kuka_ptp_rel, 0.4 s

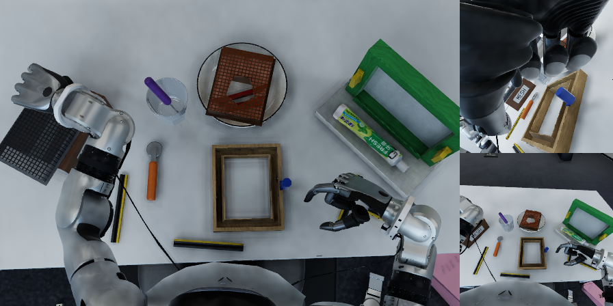R joints 13 -39 -14 1 16 -35 71, 179 -150 117, -43 81 -39, -85 -51 -13, 42, tips 4 -66 139, 3 -122 137, 13 -74 87, 27 -78 83, 40 -81 75. L joints -46 34 -32 27 70 83 -49, 381 320 144, 34 14 -93, 35 90 26, 35, tips -5 72 134, -7 120 133, 5 79 82, 19 82 79, 34 82 75. Camera 61 -6 947, 25 1 -97, 4 -100 0

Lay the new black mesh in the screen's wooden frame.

R: PTP_REL {A1 0.15, A2 -0.28, A3 0.13, A4 0.09, A5 0.28, A6 -0.17, A7 -0.17}
R: GRIP(46.3)
L: PTP_REL {A1 -0.22, A2 -0.25, A3 0.07, A4 0.47, A5 0.49, A6 0.08, A7 -0.24}
L: GRIP(40.0)
